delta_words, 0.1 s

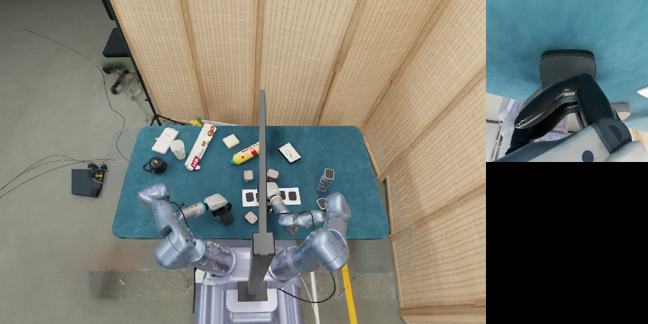R 80 1221 540, -65 76 -11, -17 -1 99, 50, tips -24 94 114, -40 136 132, -35 80 77, -48 80 63, -63 77 56. L -109 1247 457, 37 81 -46, 78 0 63, 47, tips 14 94 113, 33 134 133, 34 76 83, 44 79 65, 61 78 58. Camera 1266, -1 85 53, 100 1 0

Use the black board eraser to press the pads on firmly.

R left 11 up 15 near 26 ccw 9 close 17 L left 1 up 4 tipaway 0 close 18t500500500i500500500
